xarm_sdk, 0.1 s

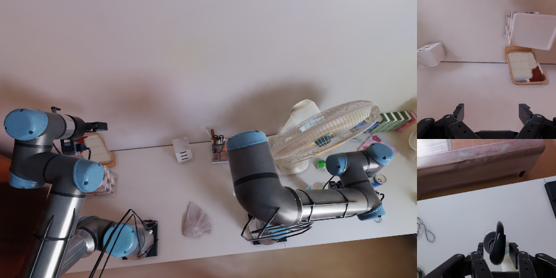R 89 -621 167, -20 3 -98, 18 98 0, 45. L 377 366 437, 49 0 -87, -2 100 -1, 88. Camera -83 -45 1099, 49 -3 -87, -10 -99 -2
right.set_servo_cartesian([88.6, -620.7, 167.5, -179.7, -11.9, 169.8])
right.set_gripper_position(440)
left.set_servo_cartesian([376.7, 366.0, 437.4, -179.4, 29.6, -178.6])
left.set_gripper_position(849)

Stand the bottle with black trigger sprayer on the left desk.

right.set_servo_cartesian([86.7, -619.2, 159.6, -179.8, -11.9, 169.8])
right.set_gripper_position(50)
left.set_gripper_position(850)
